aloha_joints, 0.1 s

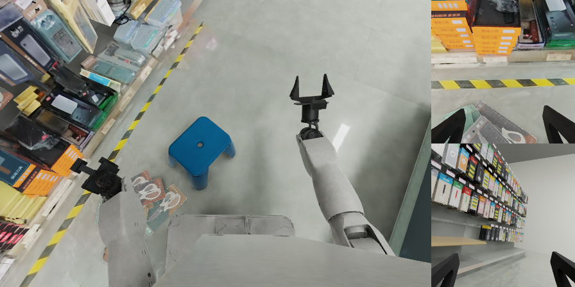R joints -3 -13 8 66 0 54 -8, 642 -271 526, 84 8 54, 0 -99 14, 89. L joints -24 -4 22 -102 28 16 -42, 331 516 370, 36 72 -59, 89 -45 -1, 74. Torso joints -614. Base. Camera 164 61 1156, 34 0 -94, 1 -100 0
[-0.412, -0.078, 0.384, -1.778, 0.497, 0.284, -0.724, 0.82, -0.057, -0.219, 0.137, 1.150, -0.008, 0.949, -0.143, 0.99, -0.614, 0.000, 0.000, 0.000]

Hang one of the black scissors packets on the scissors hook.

[-0.432, -0.070, 0.341, -1.775, 0.561, 0.292, -0.760, 0.83, -0.057, -0.219, 0.137, 1.150, -0.008, 0.949, -0.143, 0.99, -0.614, 0.000, 0.000, 0.000]
